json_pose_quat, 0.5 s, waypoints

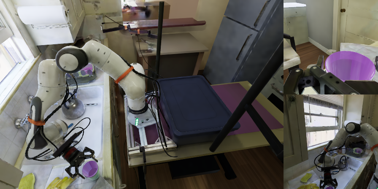R 269 334 99, -78 61 -15, 61 79 0, 88. Camera 49 618 865, -10 -72 -69, -99 14 0
{"arm": {"position": [0.269, 0.334, 0.099], "rotation": [0.618, -0.245, -0.716, -0.212], "gripper": 0.088}}

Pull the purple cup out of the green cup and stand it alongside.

{"arm": {"position": [0.269, 0.334, 0.098], "gripper": 0.037}}
